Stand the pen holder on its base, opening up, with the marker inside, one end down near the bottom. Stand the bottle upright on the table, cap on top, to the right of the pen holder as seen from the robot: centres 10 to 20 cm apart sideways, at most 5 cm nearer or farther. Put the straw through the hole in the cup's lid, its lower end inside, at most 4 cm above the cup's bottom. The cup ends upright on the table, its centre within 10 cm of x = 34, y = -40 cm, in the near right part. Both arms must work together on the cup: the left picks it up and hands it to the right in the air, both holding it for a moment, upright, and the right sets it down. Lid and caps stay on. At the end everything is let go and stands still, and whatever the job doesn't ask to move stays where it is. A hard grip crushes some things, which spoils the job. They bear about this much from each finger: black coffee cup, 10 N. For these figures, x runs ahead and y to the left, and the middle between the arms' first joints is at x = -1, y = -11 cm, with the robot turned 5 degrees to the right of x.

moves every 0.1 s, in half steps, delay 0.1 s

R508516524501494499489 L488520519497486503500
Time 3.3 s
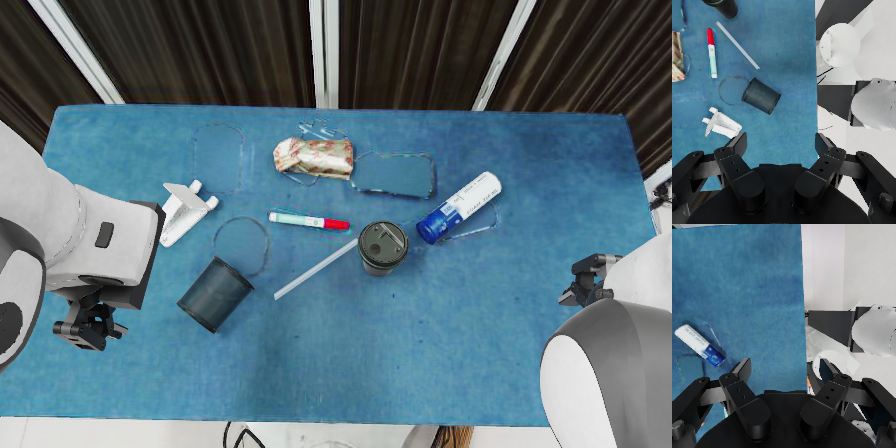C567 R567636271501600497491497400085e554548158 L442635284501600500489500401085e430549169

R519532547501486499489 L477542536495474506500
R525556578503480497492 L474572558490462510500
R527562594503476497500 L482582563489452512500
R518566601504472496500 L498584558489448515500
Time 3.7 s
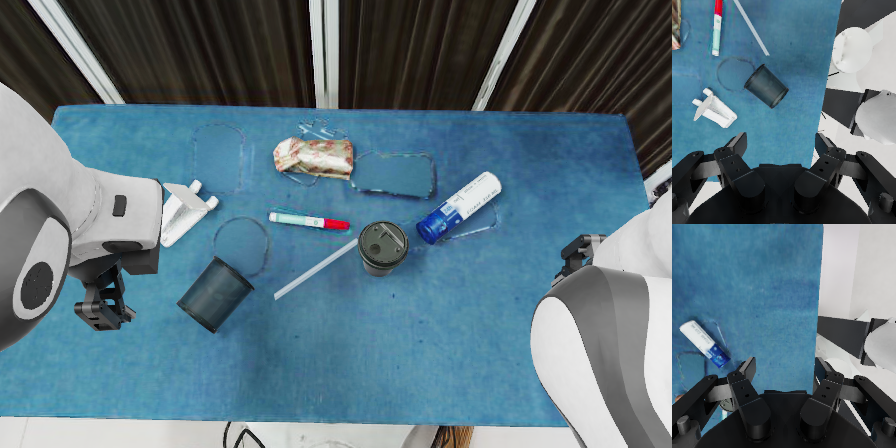C567 R571646285503600499505499400074e556544172 L437648293497600493518494402085e433545184

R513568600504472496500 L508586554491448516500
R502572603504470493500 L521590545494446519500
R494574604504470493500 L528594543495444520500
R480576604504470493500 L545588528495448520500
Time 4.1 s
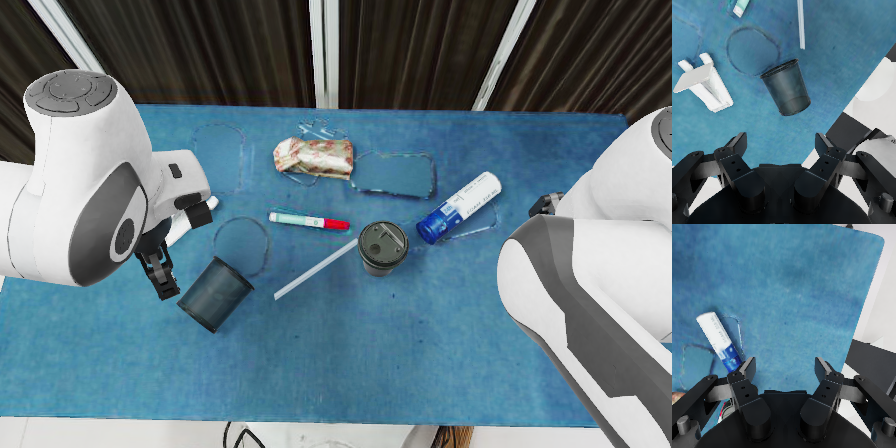C567 R572661305507600503527501404074e559543199 L441667302489598485557493418085e436542210

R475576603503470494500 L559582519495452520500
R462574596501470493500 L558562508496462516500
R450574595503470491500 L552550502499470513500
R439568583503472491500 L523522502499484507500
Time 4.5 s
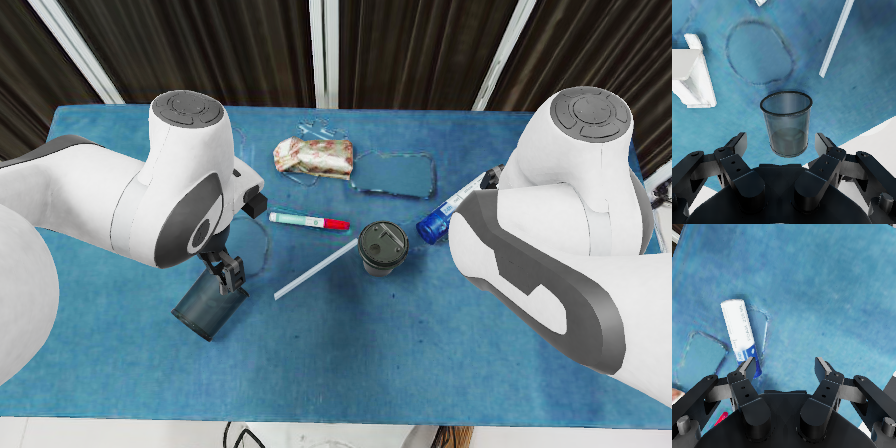C567 R564677325511599507549501413074e558549223 L453681304484596478579499439085e438545227

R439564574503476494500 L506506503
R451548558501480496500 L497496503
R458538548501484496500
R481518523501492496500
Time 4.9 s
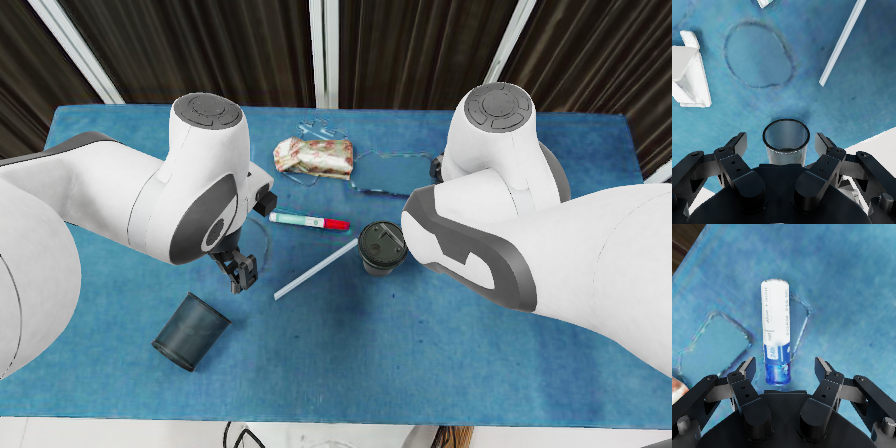C567 R552688337513599510562500421074e556556236 L453682304483596477580500440085e438546230

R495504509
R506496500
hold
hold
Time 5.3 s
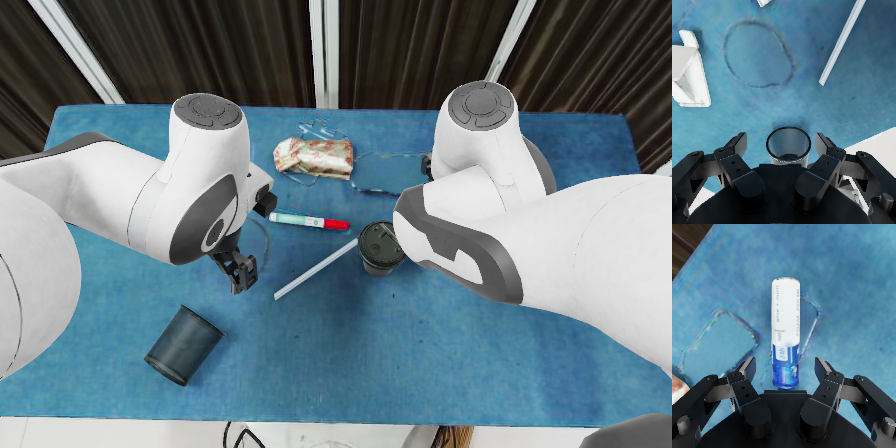C567 R552688339514598511562500422074e555558239 L453682304483596477580500440085e438546229

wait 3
R501514501 L488498475500498500500
R504526504 L474496451501496501500
R509546508 L461494425503494500500
R513558512500502500500 L459494421503494497500
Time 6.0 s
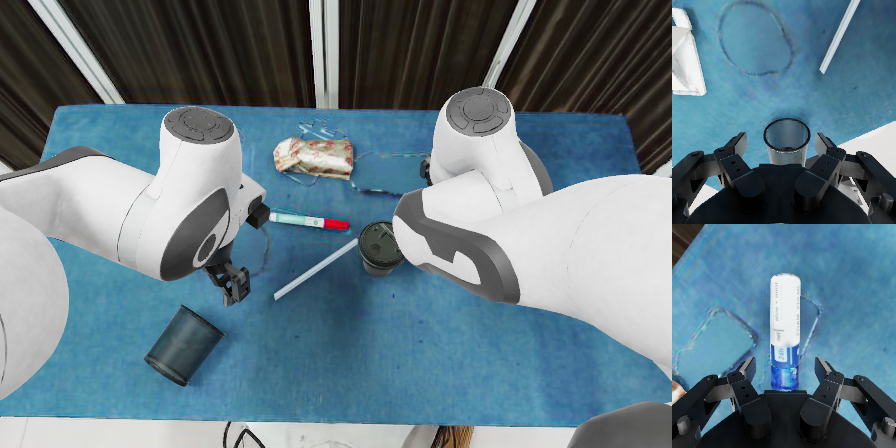C567 R552693339514598511562500422074e555560242 L449681296482596477581501442085e438544222

R512558511 L464498428500494497500
R510552510 L468498440501494499500
R507532507 L486498471
R506522505 L498500490
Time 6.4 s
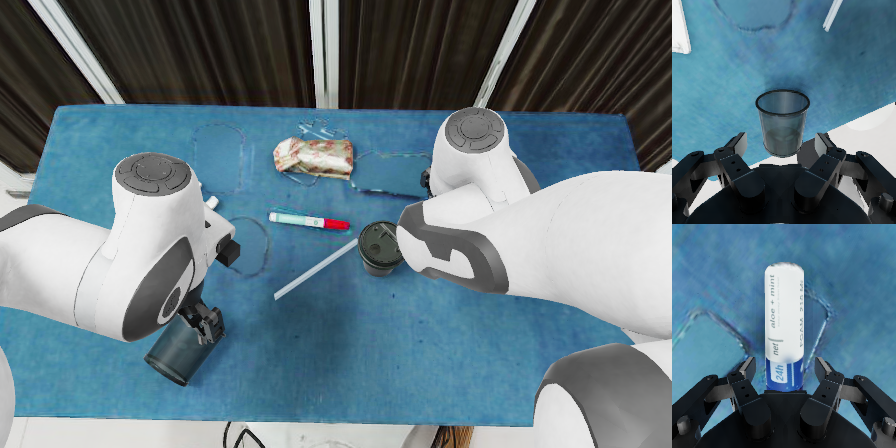C567 R554704340514599510562500421074e556565248 L442681283483596477583501444085e438542211

R502510504500500500460 L503500506
R502504504500500500460 L503502503
R501500501500500500460
R501500501500500500460
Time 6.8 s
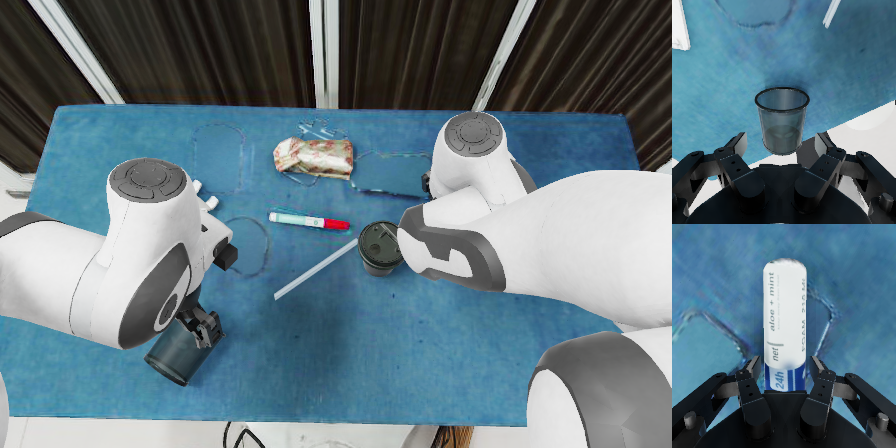C567 R554705341513599511562500421052e556567249 L442681283484596477583501444085e438542209

R503500500499500499460
R503500500499500499460
R501482501500500500460
R500466500500500500460
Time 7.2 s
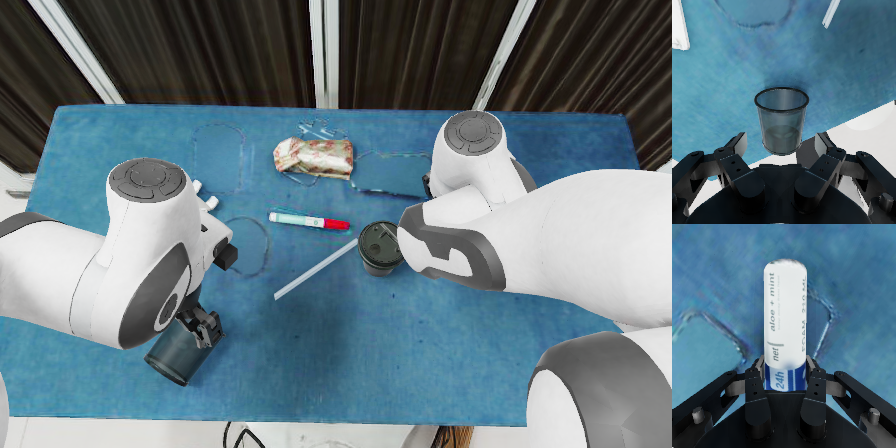C567 R555705341514599510562499421045e556565248 L443681283484596477583500445085e438542209

R500442500
R498434496
R499442499
R500454497
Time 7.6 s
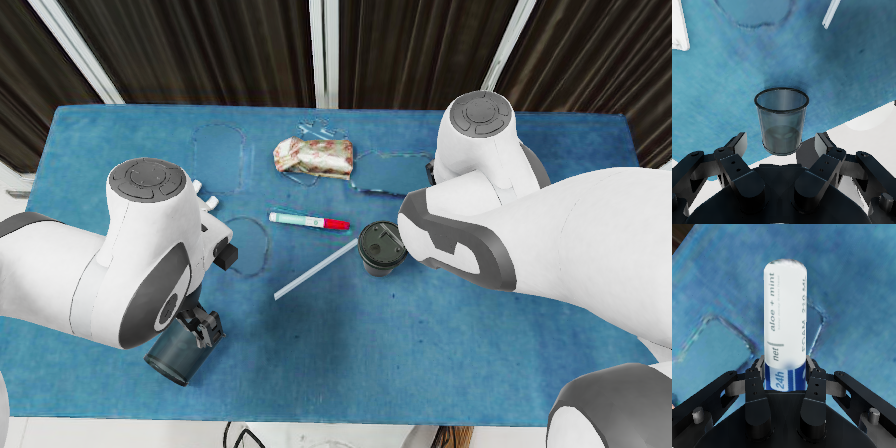C567 R555693341514598510562499421045e556561244 L443681283484596477583500445085e438542209

R500476497
R499490499
hold
hold
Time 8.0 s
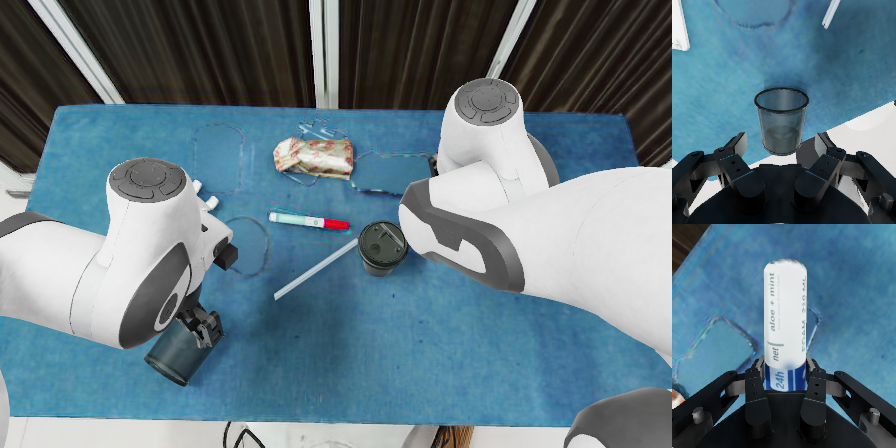C567 R555691341514599510562499421045e556559241 L443681283484596477583500445085e438542209

hold
hold
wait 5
R514496494502506513490 L499512499
R528490491505512527490 L497522494
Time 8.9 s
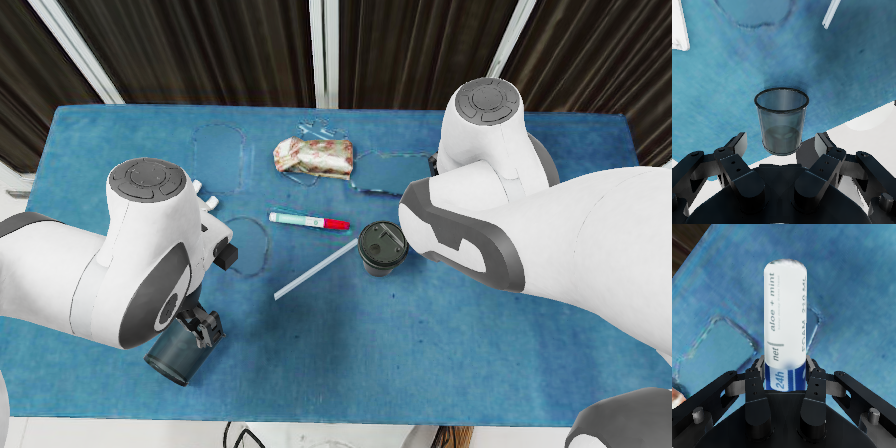C567 R554690341511599510560501420045e559559240 L443681283484596477583500445085e438542211

R548484490504518542490 L493542490
R551482490503522549490 L490552488500498500500
R538480497503522555490 L491550489
R535478500502522557490 L491542492
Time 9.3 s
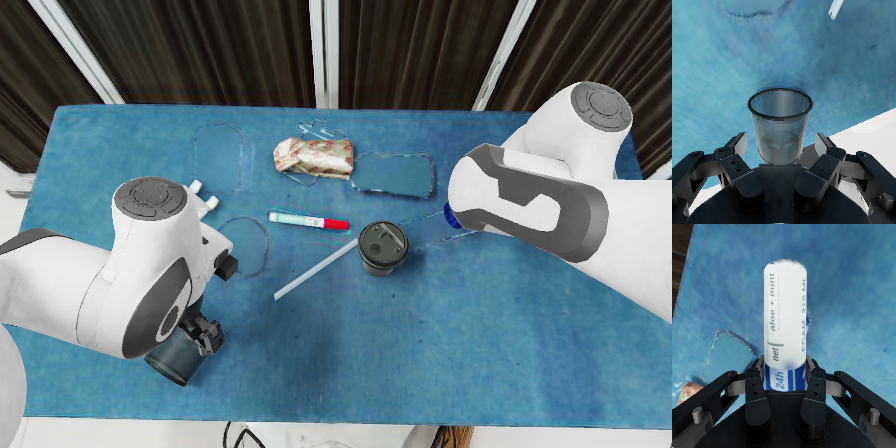C567 R565687339480597514542521412045e570558237 L442691281486596476584499445085e437543216

R531478507498522558490 L491526495
R530478517495522561490 L494520495
R525478526492522561490 L494510497501498501460
R518478528489520561490 L497504500501498501460
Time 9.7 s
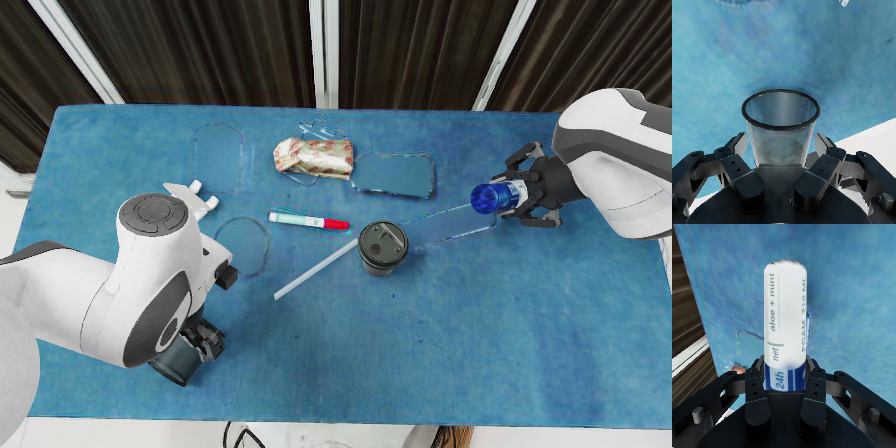C567 R572681341443581517514530406045e584562237 L441695280485596476584499446083e437544221

R511478535486518558490 L496500499500500503460
R509478541485516560490 L497502497499500501460
R502478551482514560490 L497500497499500501460
R496478554481512559490
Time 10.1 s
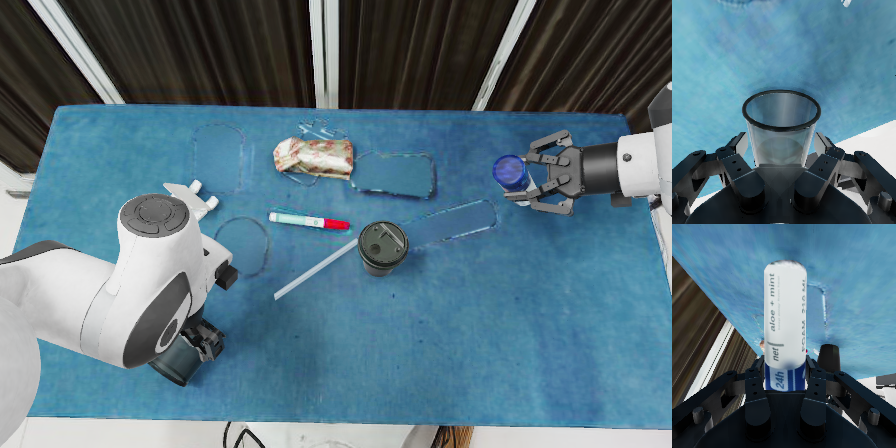C567 R574676348416551519490520403045e597575242 L441695280485596476584500446083e437544221

R489486558479508554490 L499486499
R484490559481506550490 L499472499
R487510546487502537490 L500452500
R494526530491500524490 L501446499
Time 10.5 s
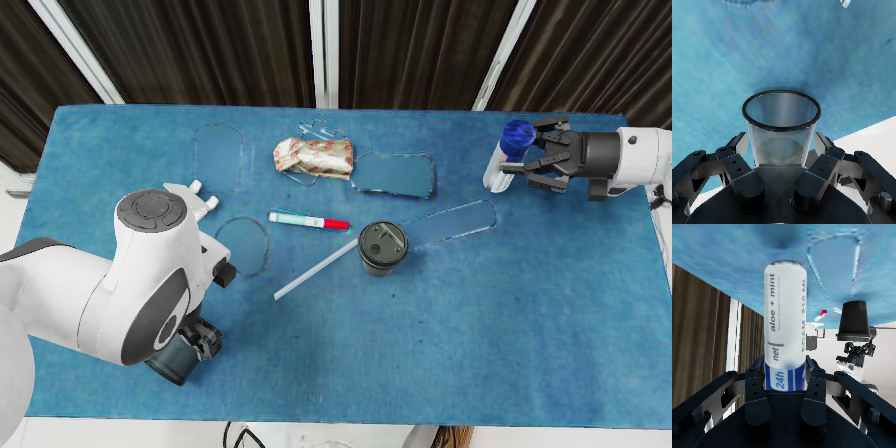C567 R571674359404520519481503402045e606593249 L440690280485596476584500446083e437543217

R496530513493500510490 L501452496
R499526507 L501460496
R499520501 L503480497
R497518500 L503492500
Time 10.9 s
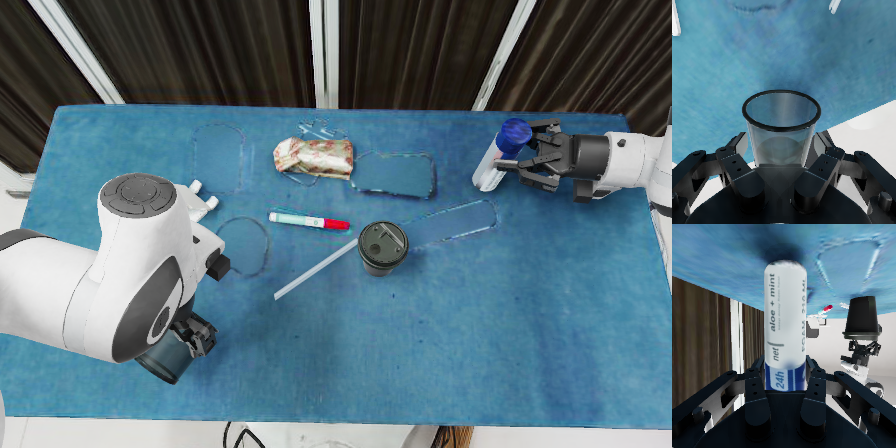C567 R571678360403516519481500402045e607601252 L440682280484596476584500446083e438542209

R499516499499500499529
R500510500499500499529
R500506500499500499529
R499506499497500500522
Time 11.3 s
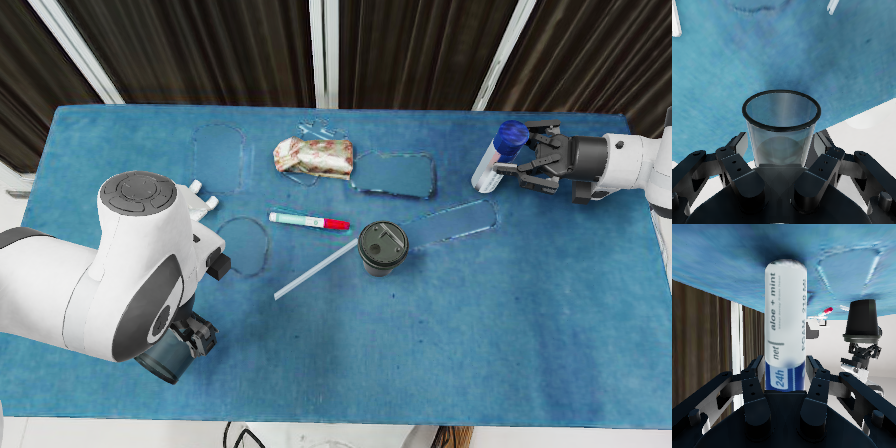C567 R571679361403516519481501402061e607602252 L440683280484596476584500446083e438542208

R497508497497500500513
R497510497
R499508499
R500506500
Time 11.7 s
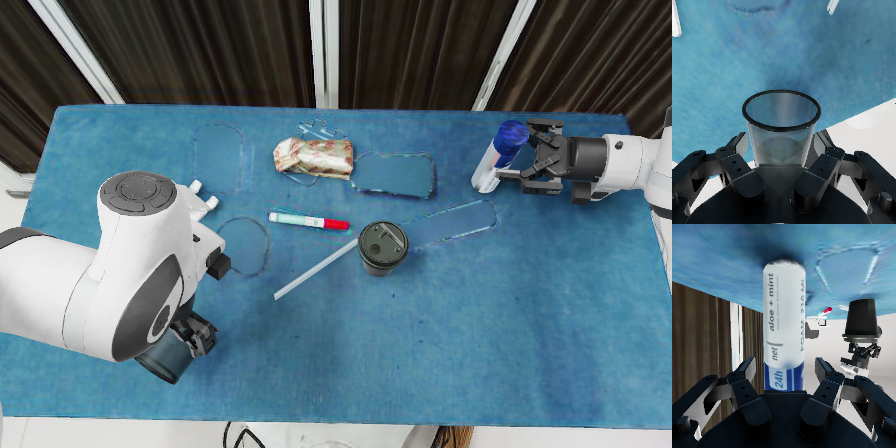C567 R571680360403516519481500402074e607602252 L440682280485596476584500446083e437542208

hold
hold
R513498498 L519484515505502491490
R525496496 L541468533511504483490
R553490490 L564446552516508474490
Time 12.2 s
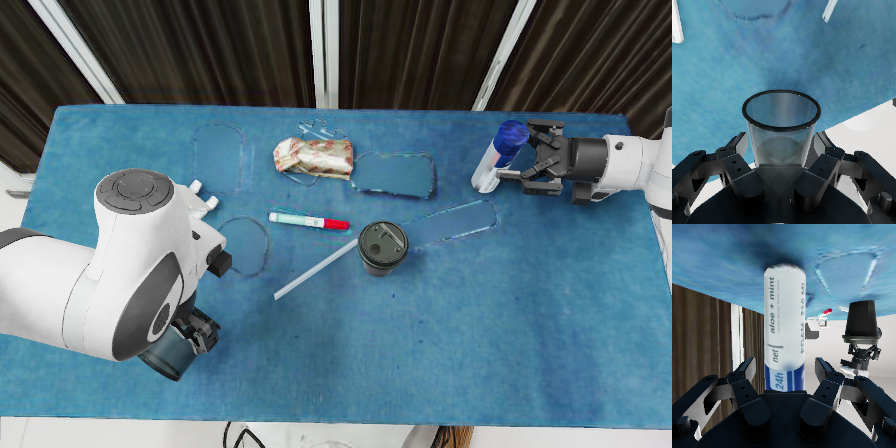C567 R573680360403517519480500402074e608603251 L444679284490598480583497445083e437542206

R572488485 L574440558517510473490
R562490487 L582440568519510468490
R539494490500498500500 L583446569520510467490
R508500497 L589456575524510465490
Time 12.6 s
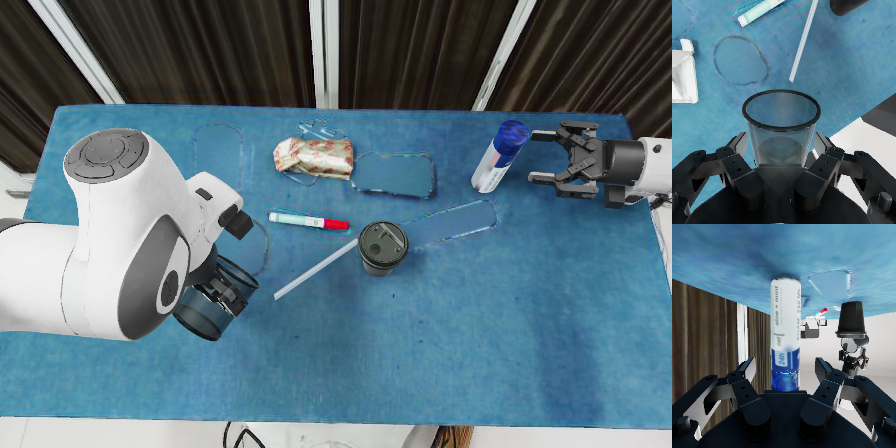C567 R585678358403517519481500402074e610605250 L461666297511599494577488438083e436542202

L595462577527512465490
L599478581528512464490
L601486586527512462490
L601500588530512462490
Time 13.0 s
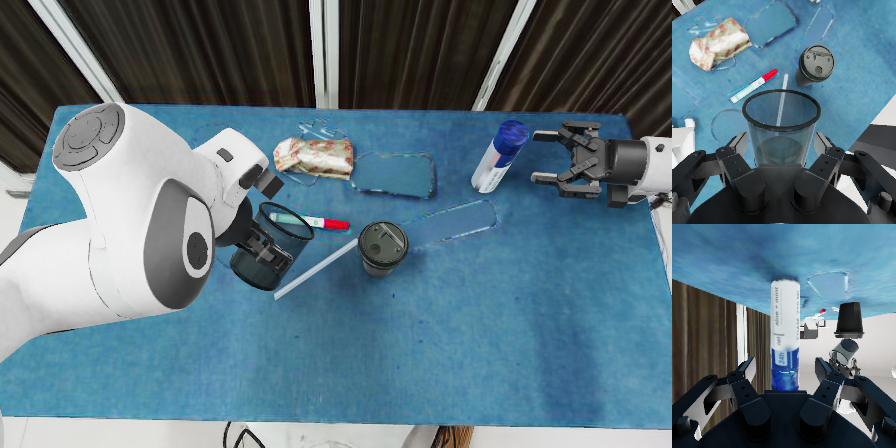C567 R585678358403517519481500402074e611605250 L481660314537592512567483428083e437542209

L605504590531510464490
L599514587533508465490
L557514553521506481490
L559516557522506479490
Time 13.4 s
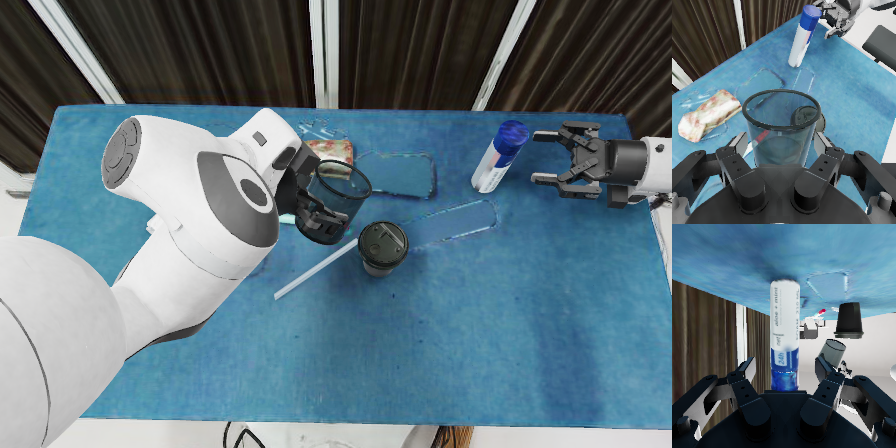C567 R585678357403517519481500402074e611605250 L500662329557578526559484421082e443545225

L573524565527506474490
L566526556522504477490
L560548556521504481490
L567542566527504476490
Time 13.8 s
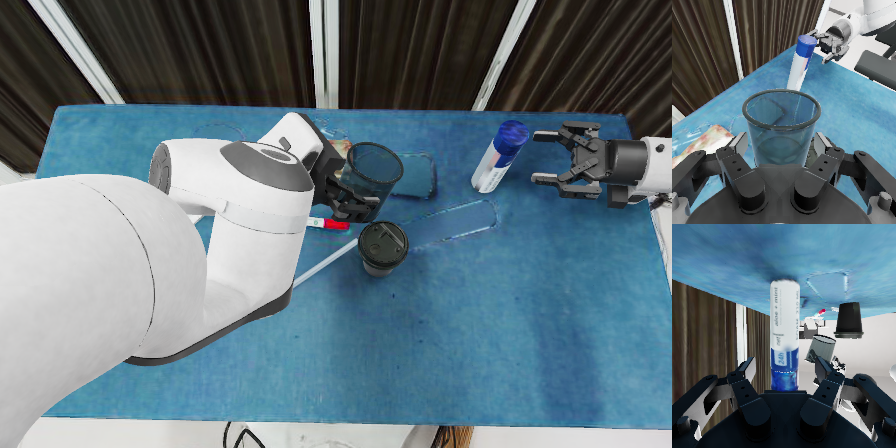C567 R585678357403517519481500402074e611605250 L512667339568564534553488416082e450553241

L591564582534504469490
L582596574529504475490
L575576572529502475490
L553562558522500482490
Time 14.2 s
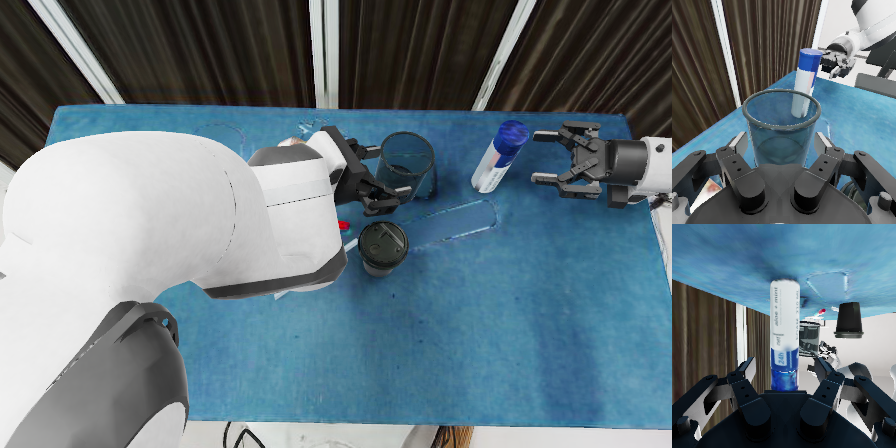C567 R585678357403517519481500402074e611605250 L530682354581540544549497413082e455567258

L541566538515500487490
L519552518508500494490
L505534510
L499514501
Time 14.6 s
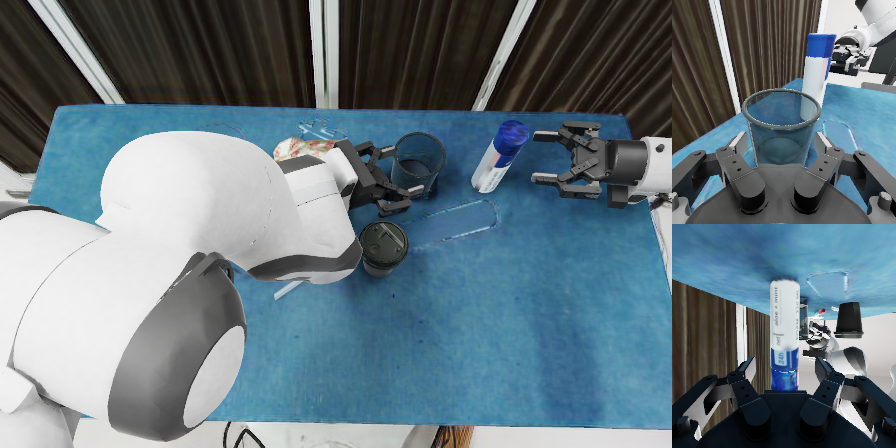C567 R585678357403517519481500402074e611605250 L535693359583532546549501413082e459579267

L501510501
L501510501499500499514
L500506503
hold
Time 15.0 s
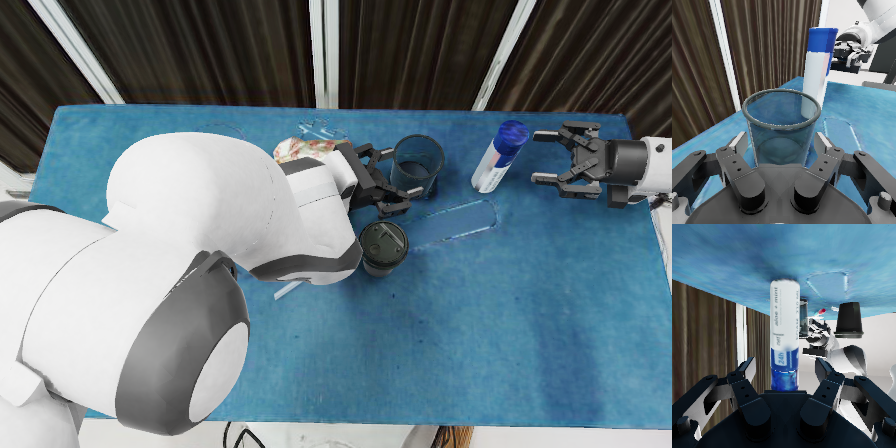C567 R585678357403517519481500402074e611605250 L535694359583532546549500413085e459580267

hold
hold
hold
hold
hold
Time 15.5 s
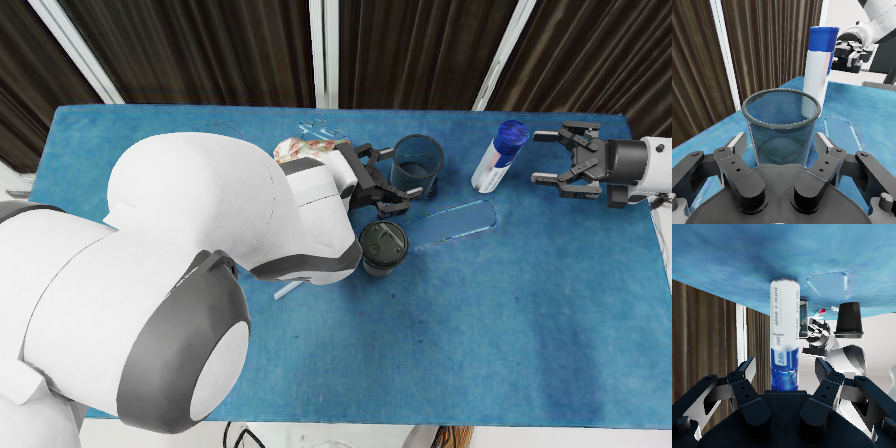C567 R585678357403517519481500402074e611605250 L535694359583532546549500413085e459580267

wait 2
L490496493
L478494488
L450474478499504510500
L430456470498508517500
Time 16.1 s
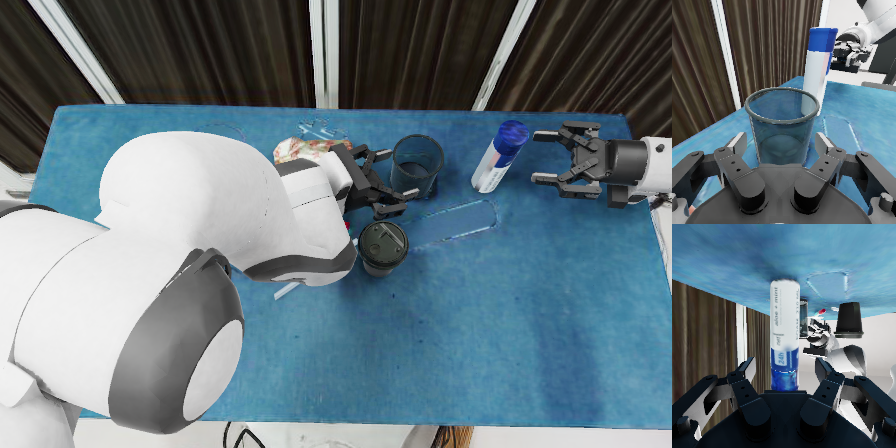C567 R585678357403517519481500402074e611605250 L531694357583534545547501412085e457576265

L411440469495512526460
L410444468495516531460
L406462469494522536461
L406470469493524534471
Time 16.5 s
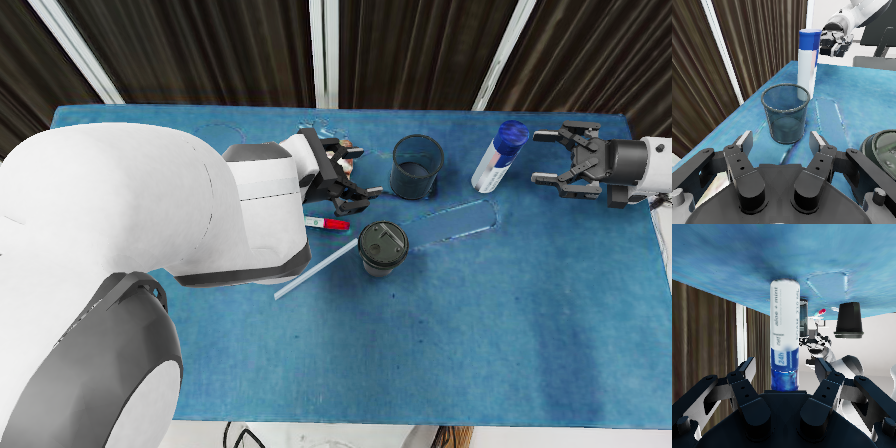C567 R585678357403517519481500402074e611605250 L512682352578553535536509407061e451564256

L397486470490528534481
L393494468490530534491
L397512470488530533500
L400526470488530530500
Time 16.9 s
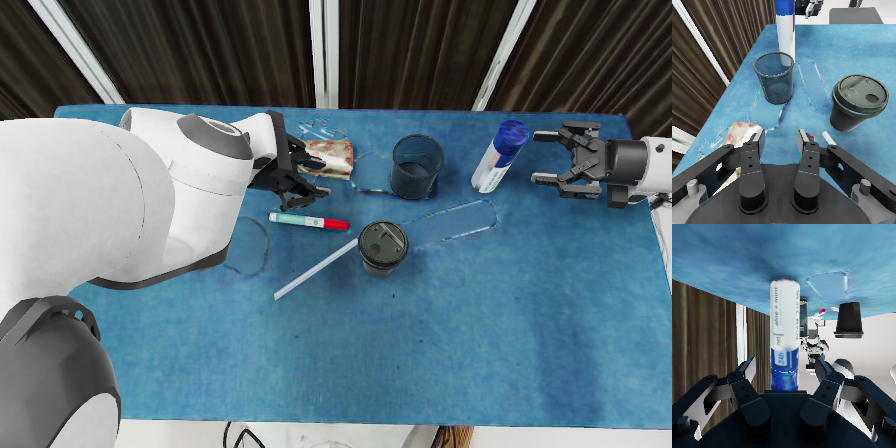C567 R585678357403517519481500402074e611605250 L490681346567573515513509401042e446558251

L410546473488530527500
L417554477488528524500
L437550485491522516500
L453540489492518512500
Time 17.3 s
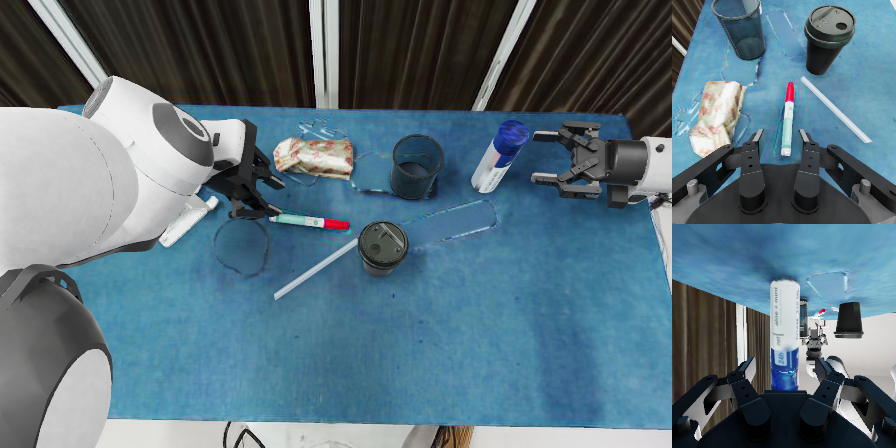C567 R585678357403517519481500402074e611605250 L472692340555584497492501400042e444560254

L477518495497508506500
L493502502
L506494500
L503496500
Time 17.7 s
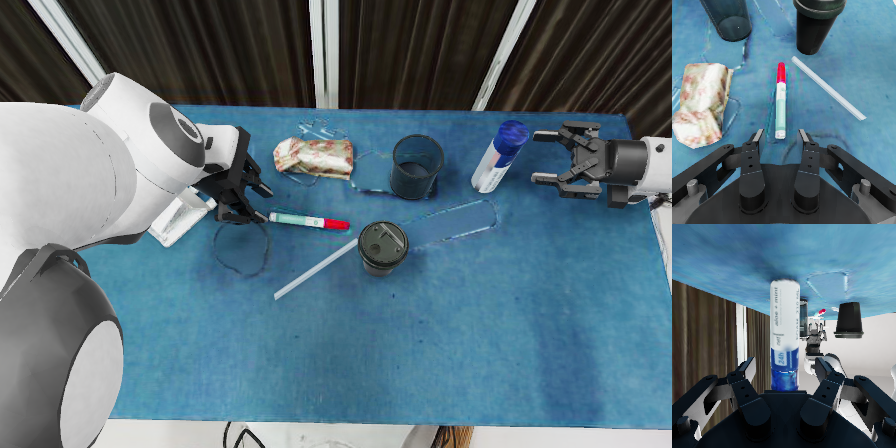C567 R585678357403517519481500402074e611605250 L469694340552585494488500401042e444562256

hold
hold
hold
hold
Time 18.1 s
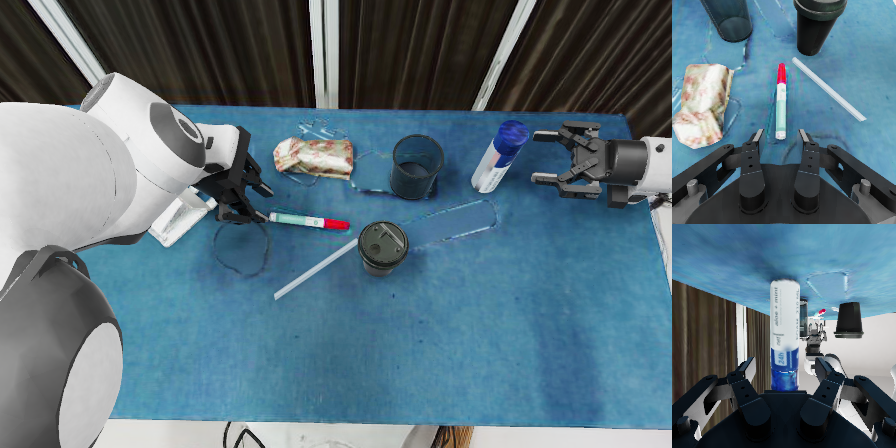C567 R585678357403517519481500402074e611605250 L469694340552585494489500401042e444562256

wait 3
L506508500
L511518500
L521534501
L528542502
L527538503
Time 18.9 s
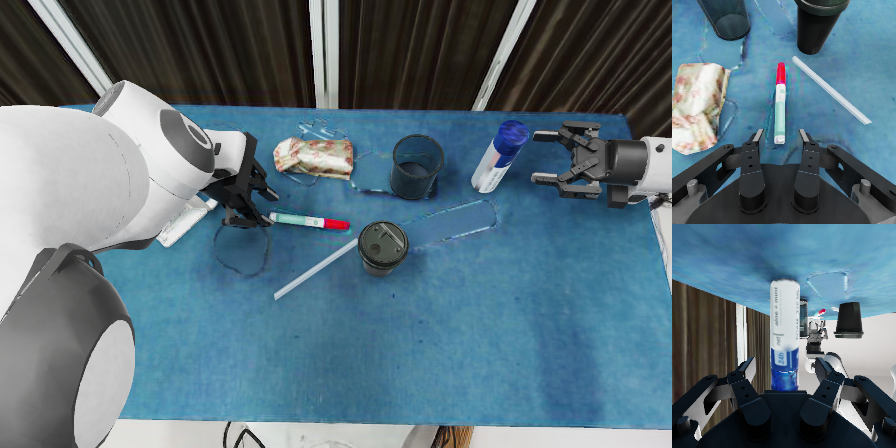C567 R585678357403517519481500402074e611605250 L473700339552585494489500401042e445564258

L520528502
L511518502
L509516503
L506510503501502499460
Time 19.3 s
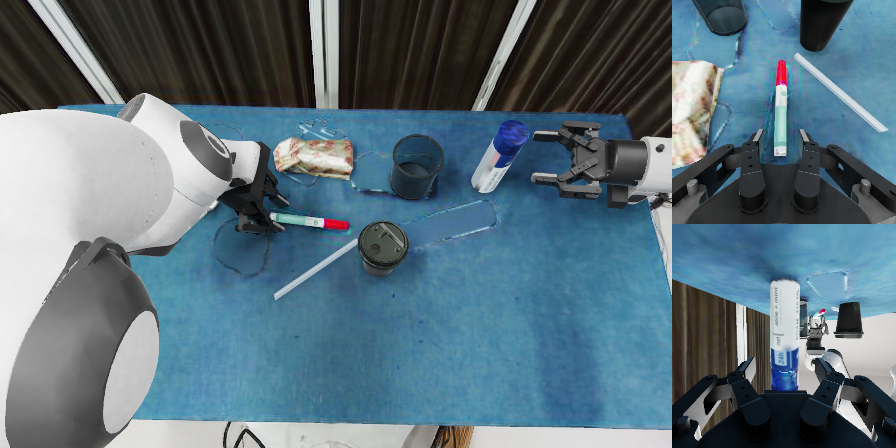C567 R585678357403517519481500402074e611605250 L476704339552585494489500401042e447567260

L503504503500502500460
L501500501499500499461
L501500501499500499472
L500502500499500499482
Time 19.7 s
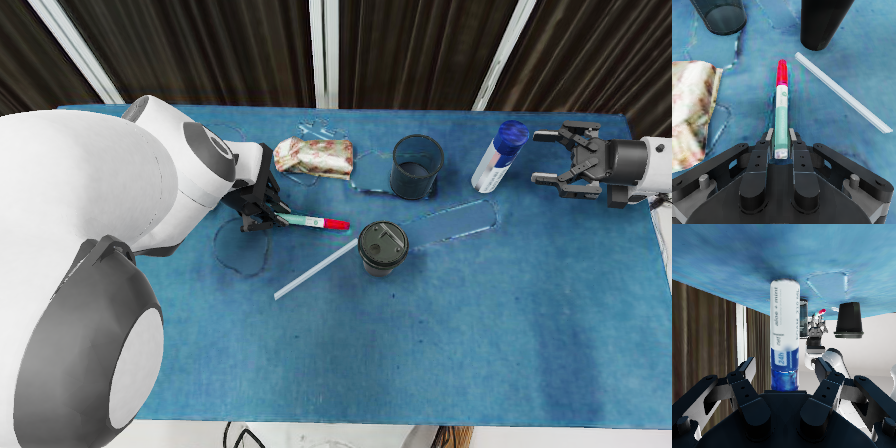C567 R585678357403517519481500402074e611605250 L476705339552585494488500401016e447567261

L501502501500500500484
L501486501500500500484
L501472501500500500484
L500454500
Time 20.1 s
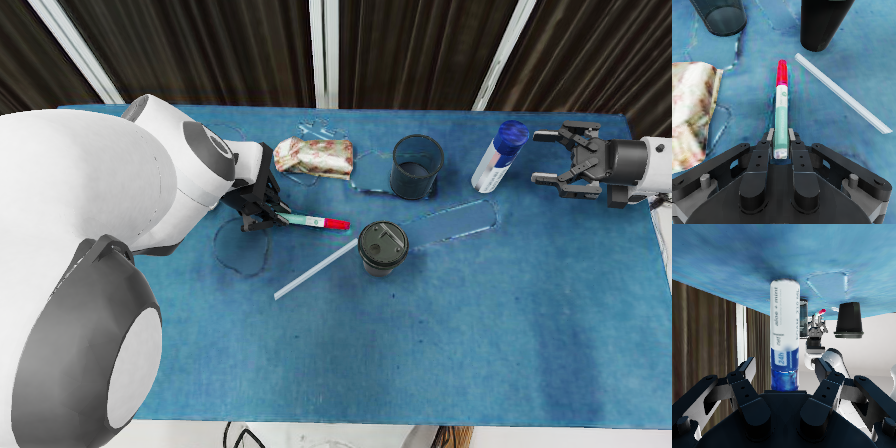C567 R585678357403517519481500402074e611605250 L477703340553585494488501401016e447566260

L498448496
L496454496
L498460496
L500480497
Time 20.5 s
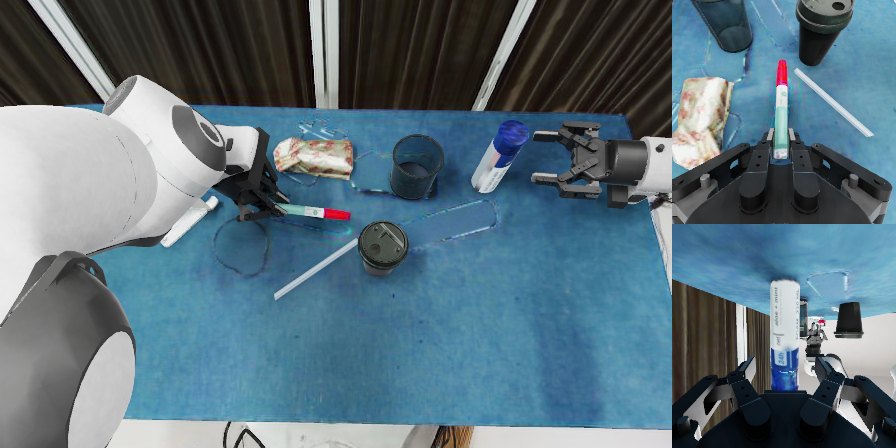C567 R585678357403517519481500402074e611605250 L477693340553585494488501401016e446562256

L501494496
L498504496
hold
hold
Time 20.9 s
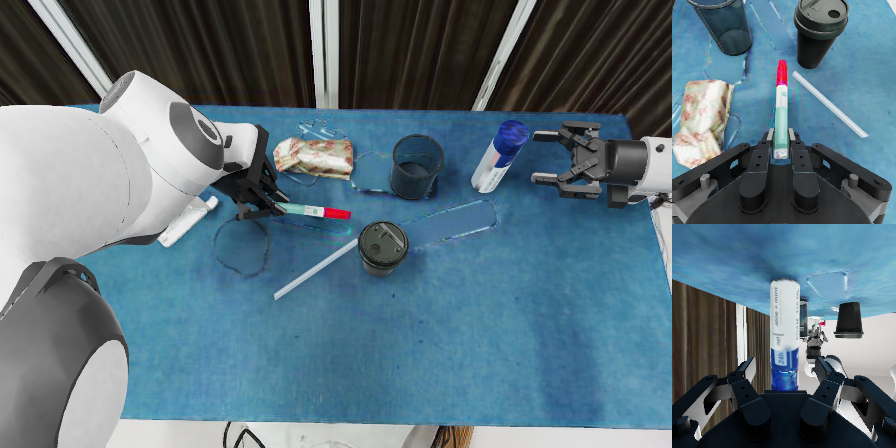C567 R585678357403517519481500402074e611605250 L477692339553585494488500401016e445561255

hold
hold
L513472509505502510490
L527446517511504518490
L549412527514508529490
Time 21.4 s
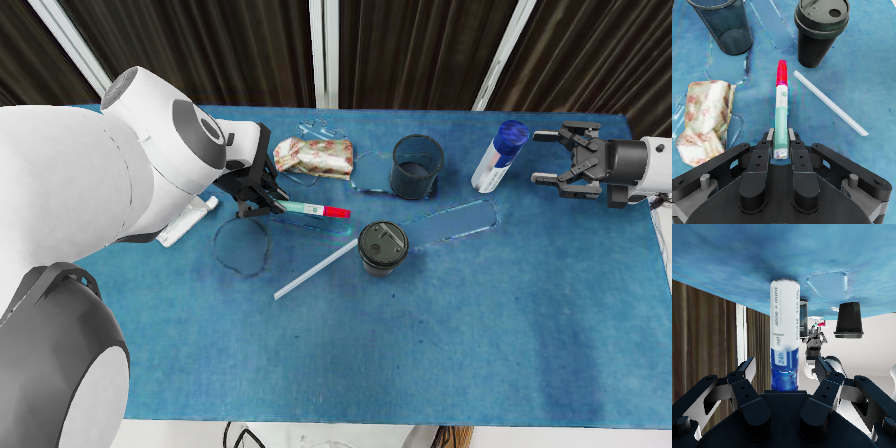C567 R585678357403517519481500402074e611605250 L479687342547588496486503401016e447559251

L553406528515510536490
L554404536517510543490
L559404542519510545490
L565412544519512550490
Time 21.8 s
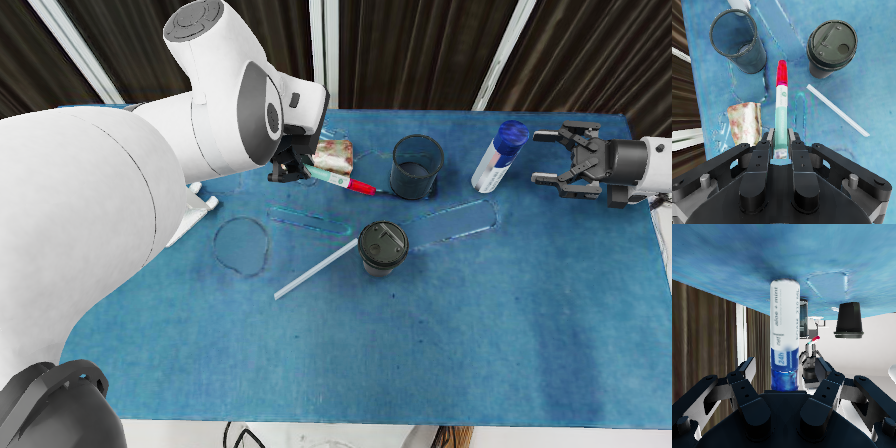C567 R585678357403517519481500402074e611605250 L492666349521598506475512404016e453555243

L570418549519514556490
L577430555519514562490
L581438559518514563490
L576460560513512562490
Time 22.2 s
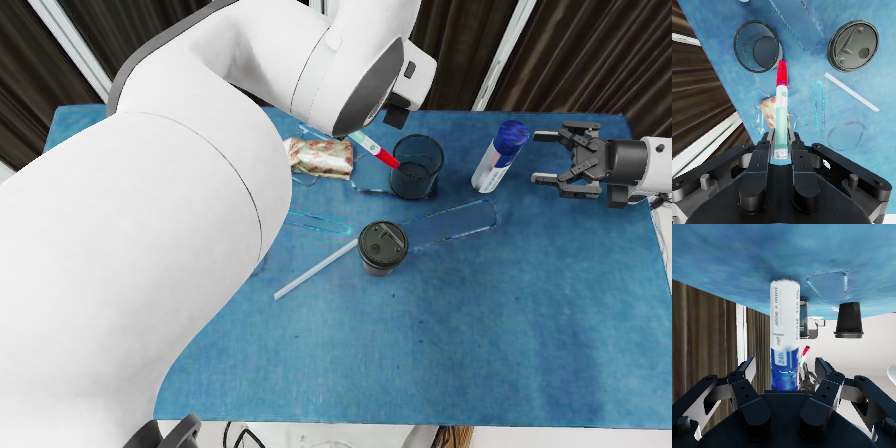C567 R585678357403517519481500402074e611605250 L508651359481596521458511410016e466562244

L574474558513512559490
L558492549510510548490
L548500539508506538490
L518498522502502518490
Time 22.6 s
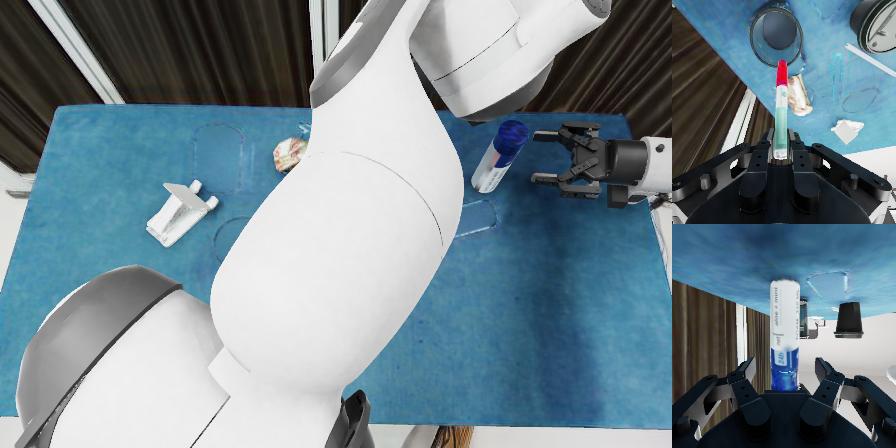C567 R585678357403517519481500402074e611605250 L522648368451582530449501414016e482578251

L503494511
L492494503
L493498502
L501508499
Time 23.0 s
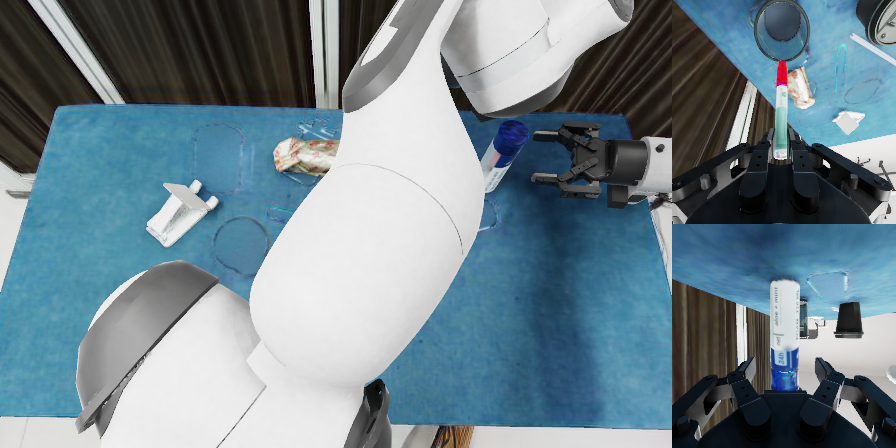C567 R585678357403517519481500402074e611605250 L522647369449580531448500414016e485584253

L501508499
hold
hold
hold
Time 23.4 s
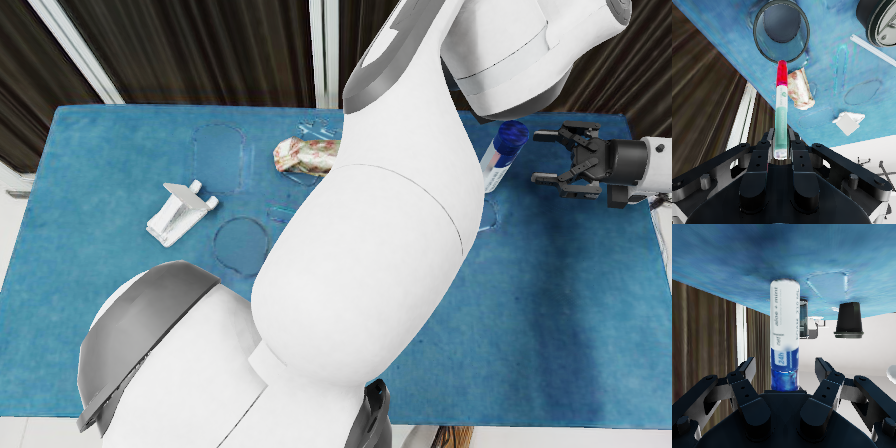C567 R585678357403517519481500402074e611605250 L522648369449581531449500414016e485584253

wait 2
L506512497
L510524495
L518548489
L522562488
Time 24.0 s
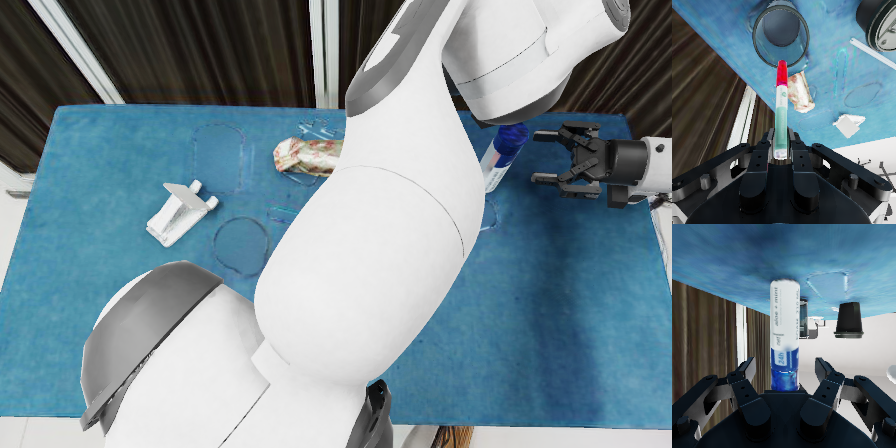C567 R585678357403517519481500402074e611605250 L524653368449581530448500414016e486586253

L526572486
L525570488
L525566488
L525564488
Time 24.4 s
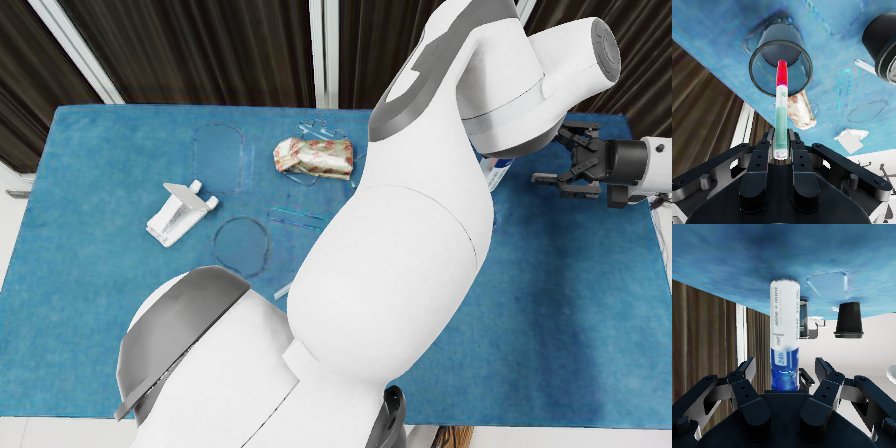C567 R585678357403517519481500402074e611605250 L529666365449581530448500414016e489590253

L521552489
L515542492
L507518498500498500526
L503502500500498500526
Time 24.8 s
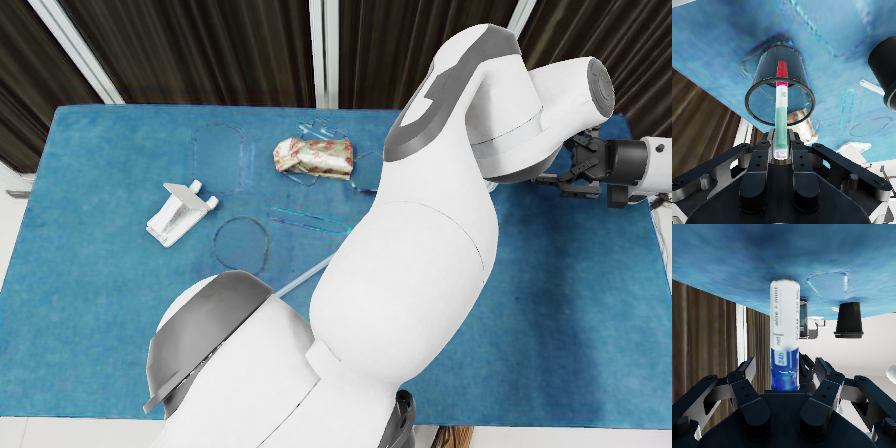C567 R585678357403517519481500402074e611605250 L533677363449581530448500414017e491595254

L501496501500500500526
L500498500500500500516
L499500499500500500507
hold
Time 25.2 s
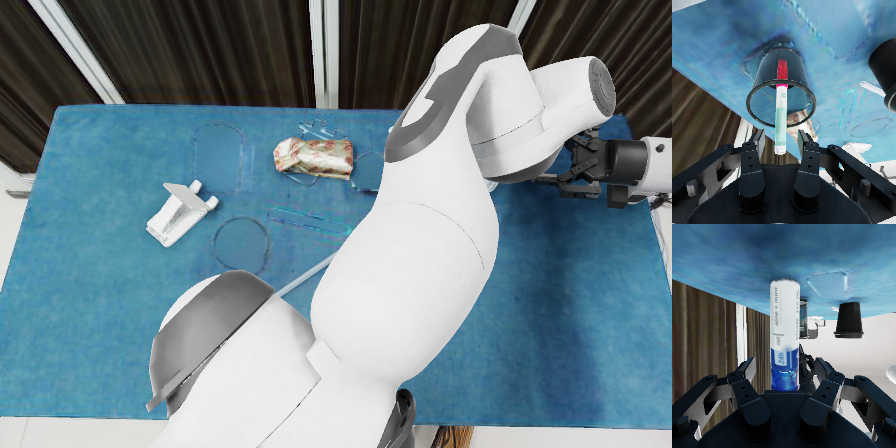C567 R585678357403517519481500402074e611605250 L533676363449581530449500414042e491595254

hold
hold
hold
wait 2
R498498473500498497510 L506490497
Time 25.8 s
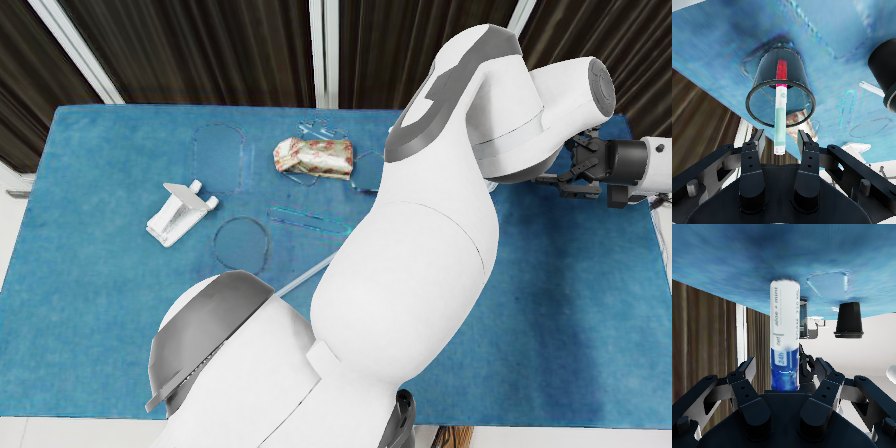C567 R585678357403517519481500402074e611603249 L533676363449581530449500414042e491595254

R495496444498496496510 L514478494
R486492410498494493508 L500464492500498492500
R478492397500494492500 L481458494499496480500
R461494392500494492500 L432468505499494460540
